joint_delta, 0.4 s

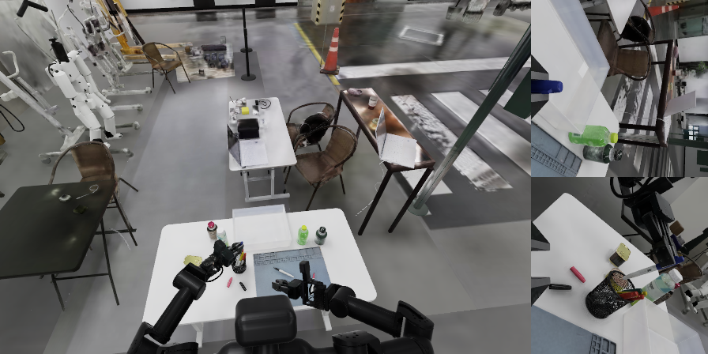R joints -29 -67 65 -124 -87 9 -1, 359 -57 197, 41 82 -40, 58 -57 -58, 25. L joints -17 40 -27 -107 37 25 -15, 541 114 231, 68 -67 -30, -71 -71 -1, 12. Camera -85 -9 1349, 70 -2 -71, -4 -100 -2

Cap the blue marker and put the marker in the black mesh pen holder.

R500499501500498504500501 L526465466619439380464488
